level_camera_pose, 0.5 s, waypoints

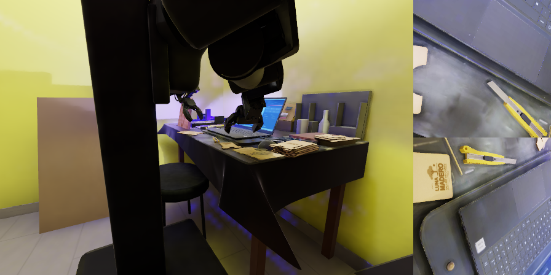R 149 118 716, -2 60 80, 100 -3 4, 100. L -59 113 1093, 45 84 -31, -61 3 -79, 100. Camera 198, 0 20 98, 100 0 0
R537529429498560580600497504100 L485528523545584469439503421100

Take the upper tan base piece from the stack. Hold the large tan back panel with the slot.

R527539431486564576598500518100 L480537522537586465431500427100
